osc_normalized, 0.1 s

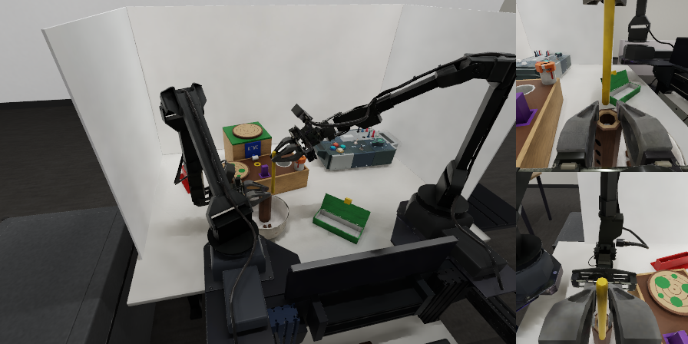R 202 141 256, 0 90 -43, 100 0 0, 11. L 201 171 125, -4 -100 -3, -100 4 0, 23. Camera -402 323 664, 79 -17 -59, -21 -98 0

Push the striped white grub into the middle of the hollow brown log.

[0.000, 0.000, 0.000, 0.000, 0.000, 0.000, 1.00, -0.004, -0.001, -0.004, -0.004, 0.006, 0.000, 0.35]
